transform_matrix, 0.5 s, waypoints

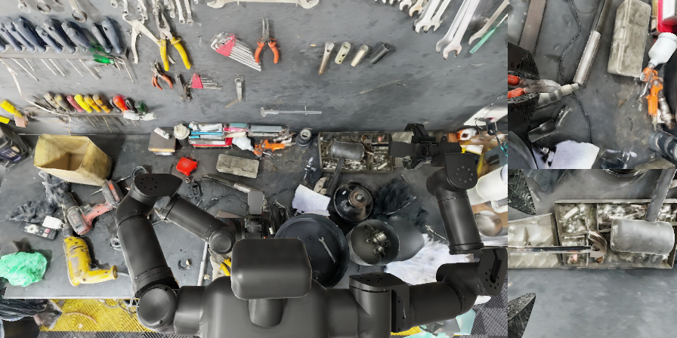R 543 -509 216, 48 0 -88, 88 0 48, 95. L 304 9 109, 47 -8 -88, -5 -100 7, 19. Camera 55 19 1273, 34 1 -94, 1 -100 -1
right matrix: -0.001 0.876 0.483 0.543 1.000 0.000 0.001 -0.509 0.001 0.483 -0.876 0.216; gripper: 0.095
left matrix: 0.883 -0.046 0.467 0.304 -0.009 -0.997 -0.080 0.009 0.469 0.066 -0.881 0.109; gripper: 0.019

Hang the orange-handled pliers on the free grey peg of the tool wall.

right matrix: -0.001 0.875 0.484 0.543 1.000 0.000 0.001 -0.509 0.001 0.484 -0.875 0.216
left matrix: 0.866 -0.057 0.496 0.314 -0.008 -0.995 -0.102 0.005 0.499 0.084 -0.862 0.128; gripper: 0.000
